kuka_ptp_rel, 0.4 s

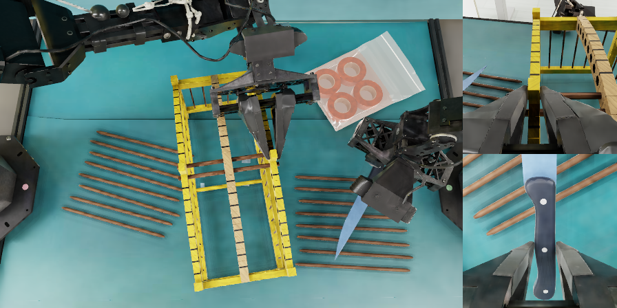R joints -9 -13 55 1 48 -70, 38 -255 60, -1 0 -100, 52 85 0, 17. L joints 25 42 -24 -68 99 113, 24 -50 191, -94 -14 -31, -15 99 0, 9. Camera -135 6 694, 29 1 -96, 0 -100 -1

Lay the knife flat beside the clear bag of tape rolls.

R: PTP_REL {A1 -21.66, A2 -2.50, A3 2.42, A4 -0.22, A5 0.47, A6 2.89}
R: GRIP(0.0)
L: PTP_REL {A1 0.04, A2 -0.11, A3 0.41, A4 0.17, A5 -0.17, A6 0.43}
L: GRIP(0.0)
